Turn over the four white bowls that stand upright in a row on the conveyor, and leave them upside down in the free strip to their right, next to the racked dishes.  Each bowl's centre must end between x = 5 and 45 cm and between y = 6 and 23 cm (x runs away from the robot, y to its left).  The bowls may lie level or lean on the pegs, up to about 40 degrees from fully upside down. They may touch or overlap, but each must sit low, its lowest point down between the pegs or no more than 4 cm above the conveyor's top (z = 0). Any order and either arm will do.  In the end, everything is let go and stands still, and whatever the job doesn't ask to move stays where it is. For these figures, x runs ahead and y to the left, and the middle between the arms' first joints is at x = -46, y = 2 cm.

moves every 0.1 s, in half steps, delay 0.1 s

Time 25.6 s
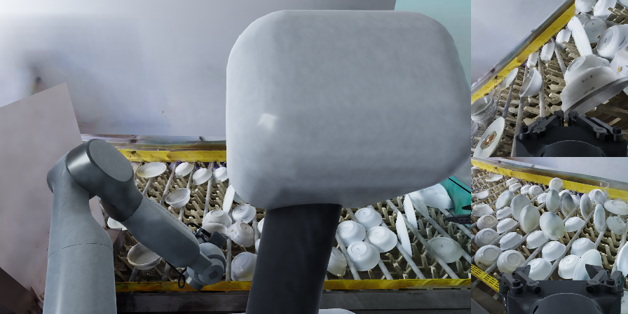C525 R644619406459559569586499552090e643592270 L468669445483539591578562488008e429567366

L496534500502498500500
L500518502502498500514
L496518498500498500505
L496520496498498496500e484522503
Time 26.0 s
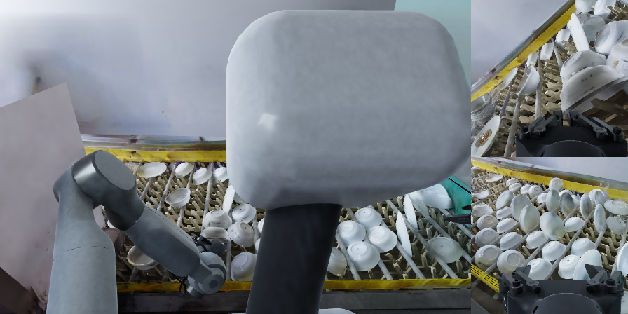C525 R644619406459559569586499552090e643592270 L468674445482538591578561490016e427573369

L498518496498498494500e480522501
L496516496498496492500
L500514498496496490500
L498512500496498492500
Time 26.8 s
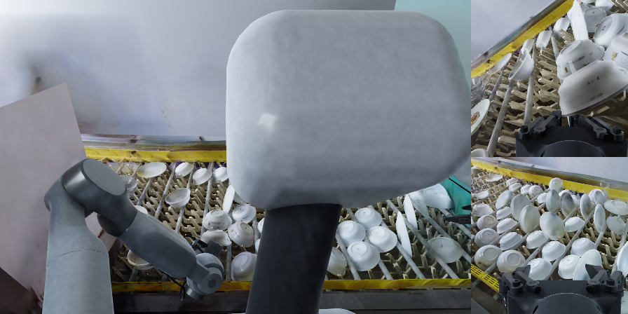C525 R644619406459559569586499552090e643592270 L467680444483545588585552490014e422577368

hold
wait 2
L501500484498500500500
L503498470496500500500
L504494454494500498500
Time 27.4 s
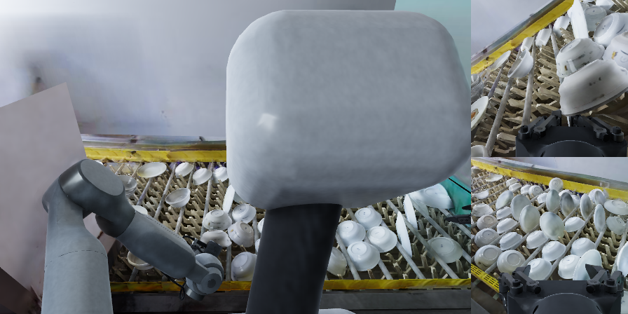C525 R644619406459559569586499552090e643592270 L467680442483546587586551490014e421577368

L506490450494500498500
L505486444492500498500
L507480444492502498500
L499450488496498498500e495448474
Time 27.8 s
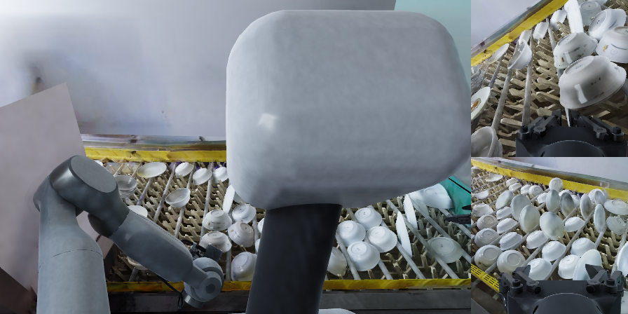C525 R644619406459559569586499552090e643592270 L468678432483551585586549488014e419573365

L491424530498496498500e494434466
L489426565506496500518
L483452571510494500518
L483472571510494500513
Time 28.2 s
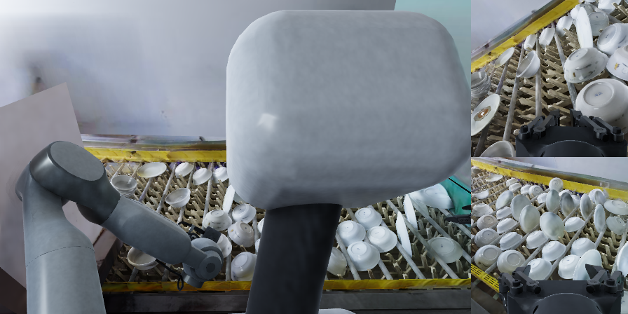C525 R644619406459559569586499552090e643592270 L466666439481550584587548491028e418565361

L490482547506496500500
L490486547508498500500
L487484559512500497500
L479480571516500497500
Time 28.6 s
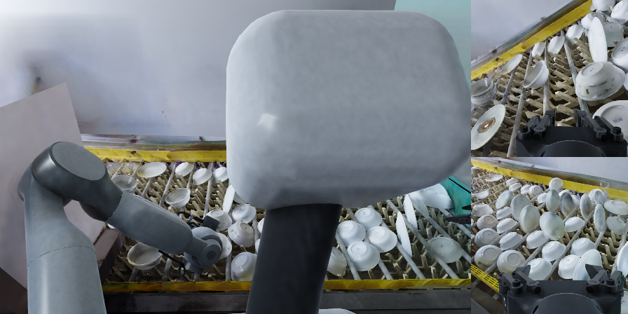C525 R644619406459559569586499552090e643592270 L464662450481545587588547495031e418566361

L484488545510500500500
L482492543512502497500
L483490559518506495500
L469492570520504493500
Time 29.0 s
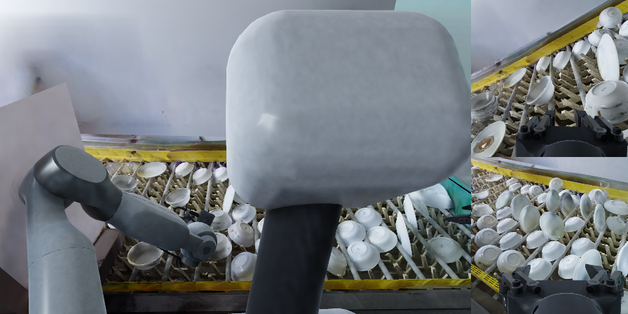C525 R644619406459559569586499552090e643592270 L462660460484537591589545497031e417568362

L480496543512502495500
L478500543506504496500
L483500559504508492500
L465498574506506490500
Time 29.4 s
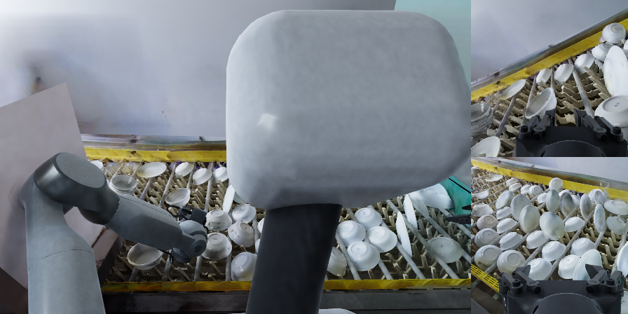C525 R644619406459559569586499552090e643592270 L460659470490531594591541496031e415572363

L478496547504504494500
L478502547500504494500
L483508559494508490500
L467504568494504490500
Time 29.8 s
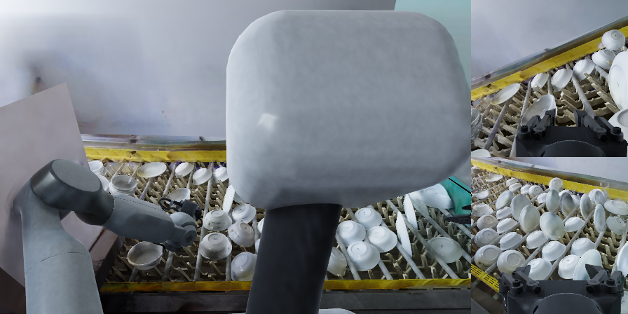C525 R644619406459559569586499552090e643592270 L457660481497532595593534491031e412575363

L474498549498502494500
L482502539496502494500
L486508535492504494500
L484502537494502496500
